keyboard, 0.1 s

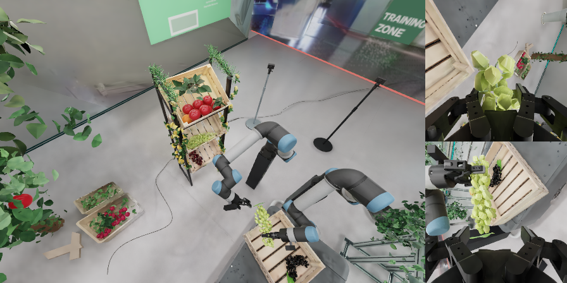R 225 1124 289, 69 68 -25, -68 73 7, 85. L 355 1202 128, -73 68 4, -68 -73 -5, 54. Camera 1559, 0 79 61, 100 0 0

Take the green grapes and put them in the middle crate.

R> d3 r3 s6 k1 q1 l1 L> a3 r2 w2 j1 x40
